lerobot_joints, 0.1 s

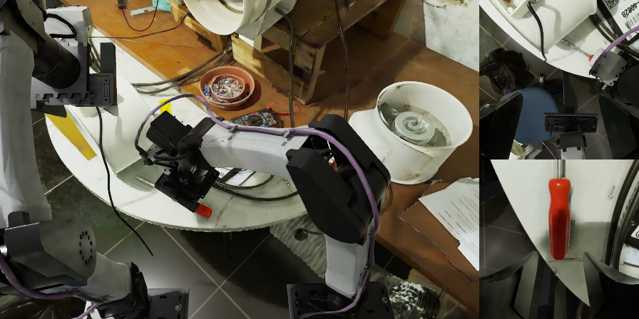R joints 52 106 75 -40 -3 -7, 227 91 30, 15 28 -95, 87 -50 -1, 53. L joints 11 84 109 -86 5 9, 273 253 288, 49 1 -87, 0 -100 0, 87. Camera -118 5 697, 56 -2 -83, -3 -100 0
{"right_j1.pos": 52.5, "right_j2.pos": 105.9, "right_j3.pos": 74.6, "right_j4.pos": -40.0, "right_j5.pos": -2.8, "right_j6.pos": -7.3, "right_grip.pos": 61, "left_j1.pos": 11.0, "left_j2.pos": 84.1, "left_j3.pos": 109.5, "left_j4.pos": -86.3, "left_j5.pos": 4.9, "left_j6.pos": 9.3, "left_grip.pos": 100}

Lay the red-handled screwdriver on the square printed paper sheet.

{"right_j1.pos": 52.7, "right_j2.pos": 106.9, "right_j3.pos": 71.0, "right_j4.pos": -35.4, "right_j5.pos": -2.6, "right_j6.pos": -6.9, "right_grip.pos": 60, "left_j1.pos": 11.0, "left_j2.pos": 84.1, "left_j3.pos": 109.5, "left_j4.pos": -86.3, "left_j5.pos": 4.9, "left_j6.pos": 9.3, "left_grip.pos": 100}
